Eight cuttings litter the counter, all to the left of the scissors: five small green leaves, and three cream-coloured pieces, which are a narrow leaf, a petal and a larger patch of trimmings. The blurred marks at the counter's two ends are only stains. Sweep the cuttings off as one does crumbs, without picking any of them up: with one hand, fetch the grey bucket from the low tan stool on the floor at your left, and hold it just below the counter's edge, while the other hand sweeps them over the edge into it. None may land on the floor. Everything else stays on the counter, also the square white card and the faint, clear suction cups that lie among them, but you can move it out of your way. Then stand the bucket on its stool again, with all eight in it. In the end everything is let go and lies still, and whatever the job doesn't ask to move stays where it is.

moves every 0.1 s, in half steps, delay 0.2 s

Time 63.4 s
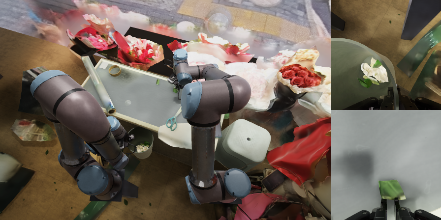C563 R518760427500600500428500569013 L436782339507600501401507484005

R402496399500496500500
R402496399500494500500
R403496397500492500500
R404496398500492500500
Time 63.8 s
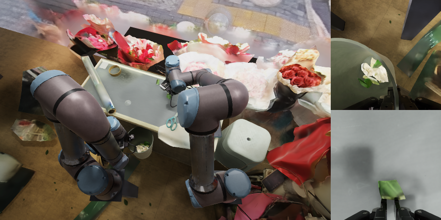C563 R506760415500600500427500569013 L436782339507600501401507484005

R406496396500490500500
R406496396502490501500
R408496395502488501500
R409496394502486501500
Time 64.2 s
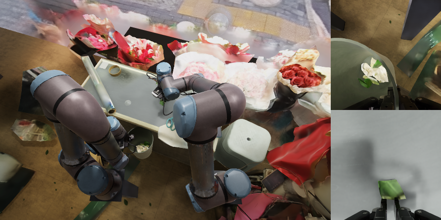C563 R494760401500600499424500566013 L436782339507600501401507484005

R409496394500484500500
R412496393500484500500
R413496391500482500500
R416496391500480500500
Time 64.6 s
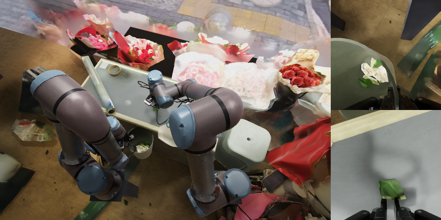C563 R484760390500600500421500562013 L436782339507600501401507484005

R418496390500480500500
R423496390500478500500
R430496394500480500500
R436496400502482501500
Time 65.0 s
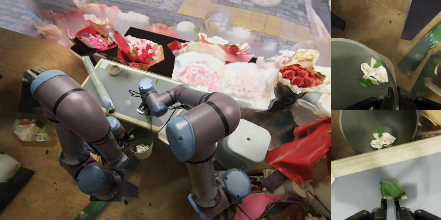C563 R474760377500600499417500555013 L436782339507600501401507484005

R443498407502488501500
R449498412502492501500
R459498427
R467496441
